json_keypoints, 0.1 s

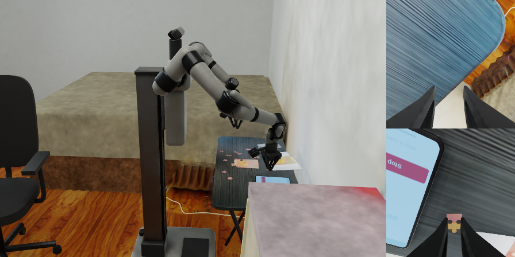R 485 -113 36, 0 0 -100, -33 94 0, 13. L 346 343 82, 1 0 -100, -58 81 -1, 30. Base. Camera 216 -1732 822, -6 94 -34, 100 6 0
{"right": {"points": [485.7, -112.6, 156.0, 491.0, -128.5, 36.1, 480.0, -97.1, 36.0]}, "left": {"points": [344.6, 343.8, 202.1, 331.0, 363.4, 81.9, 360.1, 323.0, 82.3]}, "base": [0.0, 0.0, 0.000]}

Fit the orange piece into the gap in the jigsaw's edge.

{"right": {"points": [469.3, -89.5, 161.1, 473.4, -102.7, 41.1, 467.6, -77.4, 41.0]}, "left": {"points": [344.8, 344.0, 201.8, 331.2, 363.2, 81.6, 360.1, 323.1, 82.0]}}
